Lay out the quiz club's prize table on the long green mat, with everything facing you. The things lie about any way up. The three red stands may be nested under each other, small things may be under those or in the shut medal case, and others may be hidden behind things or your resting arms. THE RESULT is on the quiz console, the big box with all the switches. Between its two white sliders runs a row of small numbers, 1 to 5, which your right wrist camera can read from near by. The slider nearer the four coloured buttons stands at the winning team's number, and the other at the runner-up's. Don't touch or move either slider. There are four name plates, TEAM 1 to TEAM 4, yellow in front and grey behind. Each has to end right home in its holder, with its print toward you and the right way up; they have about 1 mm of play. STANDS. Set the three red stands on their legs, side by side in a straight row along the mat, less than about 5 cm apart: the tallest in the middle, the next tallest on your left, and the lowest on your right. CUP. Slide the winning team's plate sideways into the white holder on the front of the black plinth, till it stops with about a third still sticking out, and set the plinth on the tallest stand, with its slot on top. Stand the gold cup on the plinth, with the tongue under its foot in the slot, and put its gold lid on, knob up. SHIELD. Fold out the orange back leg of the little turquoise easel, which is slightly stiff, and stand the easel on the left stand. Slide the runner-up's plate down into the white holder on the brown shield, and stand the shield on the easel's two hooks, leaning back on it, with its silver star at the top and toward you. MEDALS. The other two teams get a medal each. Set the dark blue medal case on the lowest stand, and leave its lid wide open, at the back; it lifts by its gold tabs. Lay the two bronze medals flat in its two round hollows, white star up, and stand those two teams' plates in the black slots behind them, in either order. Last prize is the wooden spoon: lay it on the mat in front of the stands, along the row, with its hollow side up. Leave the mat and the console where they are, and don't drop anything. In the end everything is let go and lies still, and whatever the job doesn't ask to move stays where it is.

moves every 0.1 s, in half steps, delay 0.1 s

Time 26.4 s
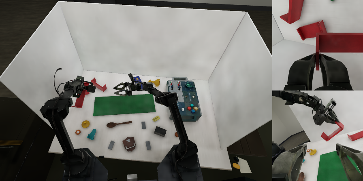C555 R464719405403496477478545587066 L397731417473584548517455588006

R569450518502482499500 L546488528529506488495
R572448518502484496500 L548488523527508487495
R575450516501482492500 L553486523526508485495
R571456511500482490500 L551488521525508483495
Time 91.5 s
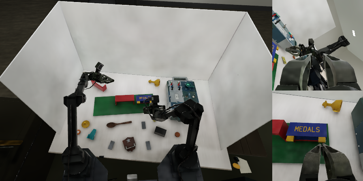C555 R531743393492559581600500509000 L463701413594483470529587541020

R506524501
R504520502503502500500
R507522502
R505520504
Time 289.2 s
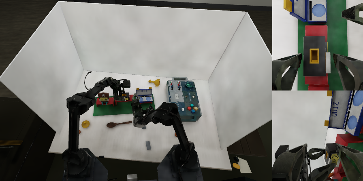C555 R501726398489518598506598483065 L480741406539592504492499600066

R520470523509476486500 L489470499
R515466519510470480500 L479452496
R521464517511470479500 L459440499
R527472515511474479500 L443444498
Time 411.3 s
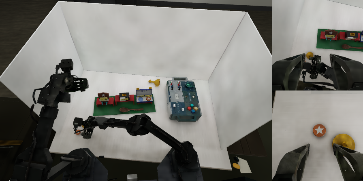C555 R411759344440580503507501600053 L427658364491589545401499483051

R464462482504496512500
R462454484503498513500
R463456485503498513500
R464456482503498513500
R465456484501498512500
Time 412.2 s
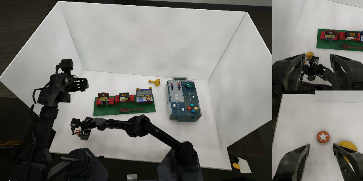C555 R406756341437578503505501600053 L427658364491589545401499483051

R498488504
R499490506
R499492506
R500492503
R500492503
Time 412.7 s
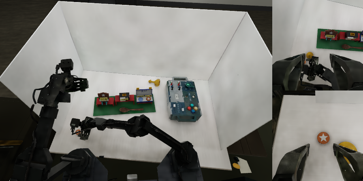C555 R406755341437577502505501600053 L427658364491589545401499483051

R498494501
hold
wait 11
R493508508
R485512517500496500500
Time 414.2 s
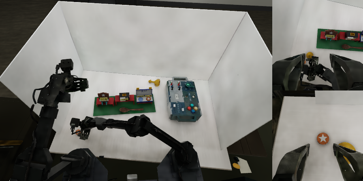C555 R406754342436577503505501600053 L427658364491589545401499483051

R484528515
R489552509
R495554496498500494500
R494546492
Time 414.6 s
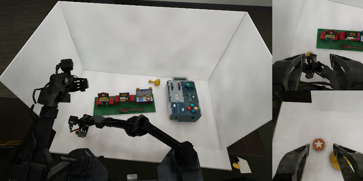C555 R402753345434575503504500600053 L427658364491589545401499483051

R496546491
R494546489
R497546487
R496546485498498494500
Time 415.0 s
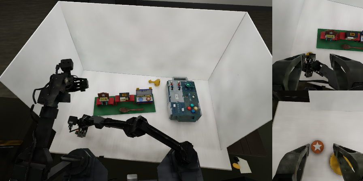C555 R400756346434575503504499600053 L427658364491589545401499483051

R496542488
R498542484
R499536483
R503534485
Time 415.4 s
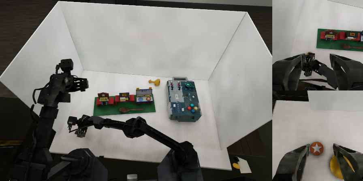C555 R399758346435576503504499600053 L427658364491589545401499483051

R505532484
R505532484
R505532484
R505532484
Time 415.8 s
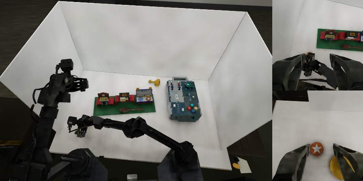C555 R399758346435576503504499600053 L427658364491589545401499483051

R505526486
R501516489
R503508500
hold
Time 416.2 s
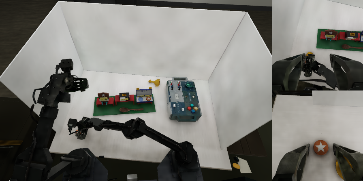C555 R399762344436577502503500600053 L427658364491589545401499483051

R501500504
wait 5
R501500502
R500498500
R501500504500502500460
R501498502500500500460
R499500498500500500460
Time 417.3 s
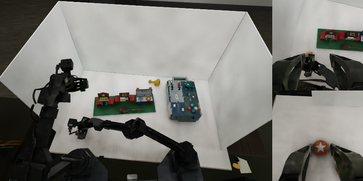C555 R399762344436577502503500600037 L427658364491589545401499483051

R500500497500500500466
R502500499500500500466
R502502499500500500466
R500482500
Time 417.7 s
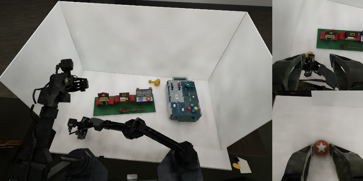C555 R399762344436577502504500600035 L427658364491589545401499483051

R502468499
R516446521496510498490
R526422543495518496490
R542408568492530496490
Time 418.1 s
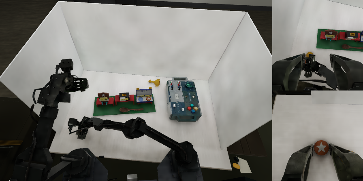C555 R401760344438578502507502600035 L427658364491589545401499483051

R556406586491538494490
R569412593491542494490
R574414590491542494490
R568426572494536495490
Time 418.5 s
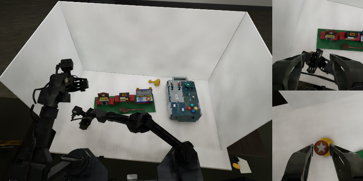C555 R411747358443582511530509595035 L427658364491589545401499483051

R562434561495530496490
R556440550496526498490
R559444548496528498490
R561444547498528497490
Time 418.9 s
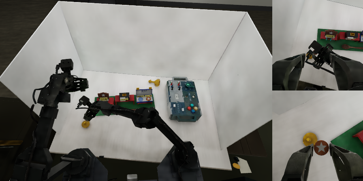C555 R422739368449584517549512586035 L427658364491589545401499483051

R560446545498528497490
R564450544498528497490
R568452546500528497490
R568454543500528497490
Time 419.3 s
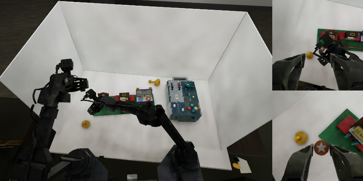C555 R433732375455586524564513576035 L427658364491589545401499483051

R572456541500528497490
R575460538502528496490
R576462537502528496490
R553472527503518498490
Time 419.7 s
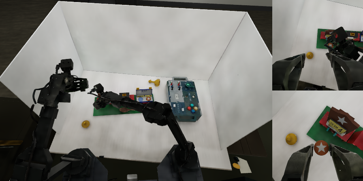C555 R445726382462587531577512562035 L427658364491589545401499483051

R555476526503518498490
R567480524505520496490
R579476530506524495490
R558478526506518495490
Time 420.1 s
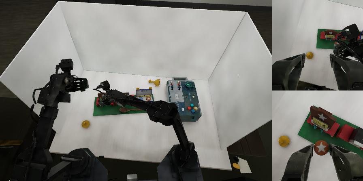C555 R455724386468588536585510552035 L427658364491589545401499483051

R561486524508514494490
R572492518510516493490
R580494519510518493490
R560494519508512494490
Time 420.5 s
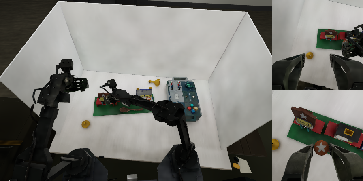C555 R466722389475587542590505542035 L427658364491589545401499483051

R562494515508512494490
R573496510511514494490
R583496507512514493490
R562496508510510493490
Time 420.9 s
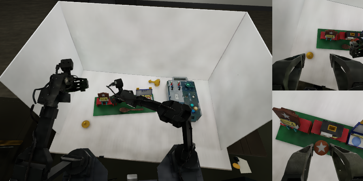C555 R477722391482586548594501534035 L427658364491589545401499483051

R562492503509512496490
R571490494510516497490
R583488490512518499490
R561494494509512498490
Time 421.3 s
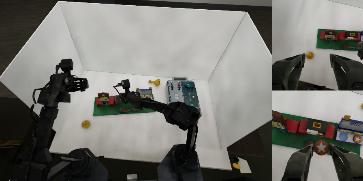C555 R489720390488583554597498524035 L427658364491589545401499483051

R564502501510514500490
R574508504514520502490
R576508507514520502490
R558528526513512500490
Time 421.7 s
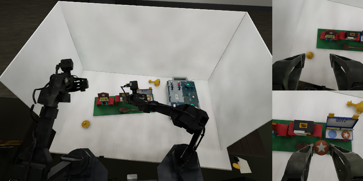C555 R500719390493579561599500512035 L427658364491589545401499483051

R539548541509506498490
R535568552506506495490
R524560535502502493490
R519566531500498493490
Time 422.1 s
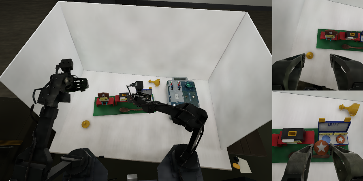C555 R506724397495574567600502506035 L427658364491589545401499483051

R516574533498498494490
R516580541496498495490
R516560533
R511550527
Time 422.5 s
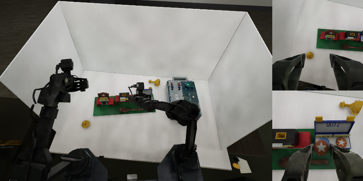C555 R508734403495575566600501506035 L427658364491589545401499483051

R507548522498498497490
R506548518
R508542517
R508536514498498497490
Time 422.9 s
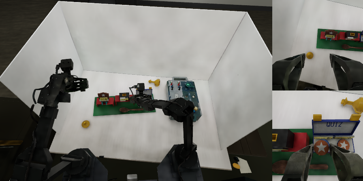C555 R509741406494575565600501507035 L427658364491589545401499483051

R506530511
R507526512
R507526510498500497490
R506526511
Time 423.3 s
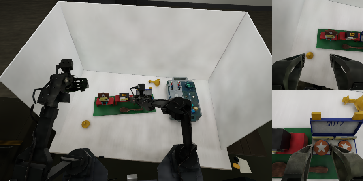C555 R510744407494576565600501508035 L427658364491589545401499483051

R507528510
R507520510
R506516505
R506512505
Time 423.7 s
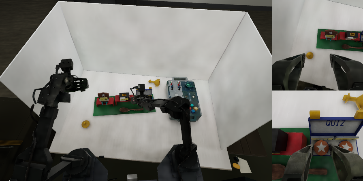C555 R510747408494576564600501508035 L427658364491589545401499483051

R504512505
R504512505
R505512504
R505508504
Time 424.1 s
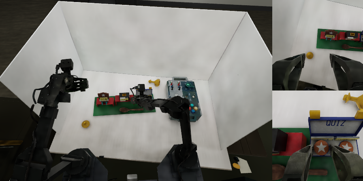C555 R510747408494576564600501508035 L427658364491589545401499483051

R502502503
hold
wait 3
R502508499
R503512498506500501490
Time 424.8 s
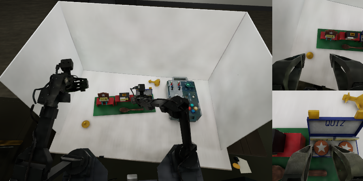C555 R511748408495576564600500508035 L427658364491589545401499483051

R502508499
R502512493
R503516490
R504514489
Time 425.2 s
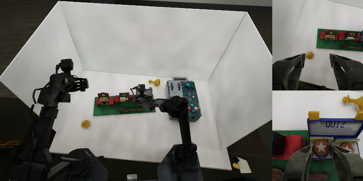C555 R510748410494574567600501507035 L427658364491589545401499483051

R504510489
R504508489
R504510489
R505510486
